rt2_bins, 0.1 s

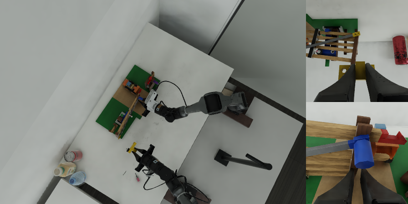R 471 -44 47, 88 0 -48, 0 -100 0, 9. L 348 206 167, 83 -5 -56, 6 100 0, 14. Camera 291 131 1440, 8 -14 -99, -86 -50 0

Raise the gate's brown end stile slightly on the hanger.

0 128 128 128 128 128 128 233 128 128 128 128 128 128 255
